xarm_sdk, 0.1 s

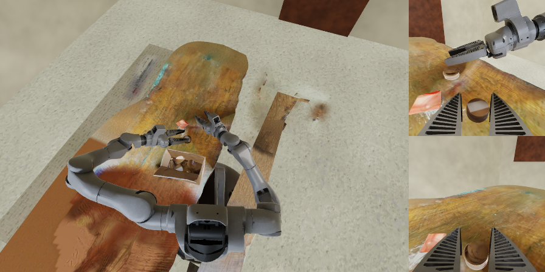R 667 50 73, 78 52 -36, 56 -83 1, 57. L 533 141 51, 39 -82 -41, -89 -46 7, 55. Camera -190 8 1259, 51 1 -86, 3 -100 1
right.set_servo_cartesian([666.7, 49.6, 73.4, 178.9, -68.9, 34.8])
right.set_gripper_position(402)
left.set_servo_cartesian([533.1, 140.9, 50.6, 170.3, -65.4, -54.0])
left.set_gripper_position(391)

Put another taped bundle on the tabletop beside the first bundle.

right.set_servo_cartesian([666.6, 49.7, 73.5, 179.0, -69.0, 34.8])
right.set_gripper_position(399)
left.set_servo_cartesian([531.2, 142.0, 62.9, 169.8, -65.1, -53.6])
left.set_gripper_position(398)
